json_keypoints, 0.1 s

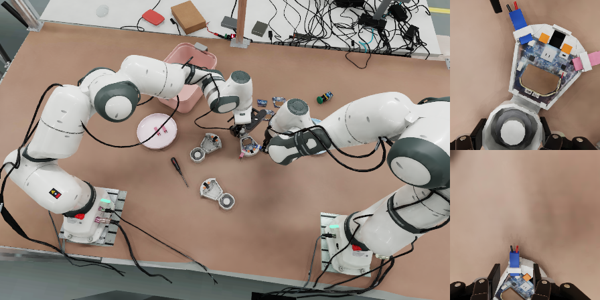R 324 -166 71, 5 15 -99, -96 28 0, 44. L 412 -66 22, -8 -11 -99, -80 60 0, 66. Camera -184 -28 1122, 41 3 -91, 10 -99 2
{"right": {"points": [318.7, -184.3, 189.4, 354.7, -174.7, 71.0, 293.7, -157.2, 70.9]}, "left": {"points": [422.2, -52.5, 140.4, 377.4, -39.7, 21.6, 446.6, -91.5, 21.5]}}

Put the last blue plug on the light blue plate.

{"right": {"points": [318.6, -184.5, 189.3, 354.8, -174.9, 70.9, 293.4, -157.1, 70.8]}, "left": {"points": [420.9, -49.5, 140.7, 391.8, -48.0, 22.0, 429.1, -76.0, 21.7]}}
